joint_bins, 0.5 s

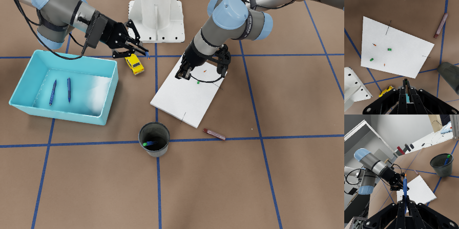R joints 25 -72 103 -16 101 61, 361 -45 227, 21 85 -49, 55 -52 -66, 9. L joints -32 -121 -101 -111 -121 208, 391 75 128, -3 -36 -93, 97 -25 7, 8. Camera 847 -9 802, -41 7 -91, 6 100 5

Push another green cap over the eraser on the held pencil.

128 128 128 128 128 128 1 126 131 124 99 138 50 0
